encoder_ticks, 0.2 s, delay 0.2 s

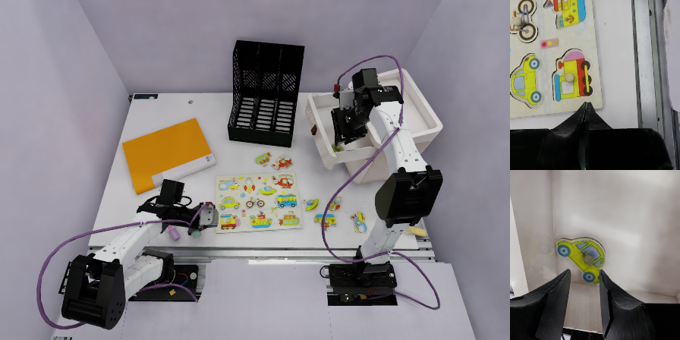R joints 4 103 105 -71 -11 -8, 376 -251 206, 34 20 -92, 27 -96 -11, 30. L joints -12 58 22 -32 52 71, 153 156 53, 5 -82 -57, -99 2 -12, 0. Camera -169 9 957, 51 2 -86, 0 -100 -2
2098,3223,3242,1246,1926,1953,30,1908,2713,2301,1688,2641,2858,0

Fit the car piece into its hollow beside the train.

2099,3230,3241,1246,1928,1955,29,1908,2713,2301,1688,2641,2858,0
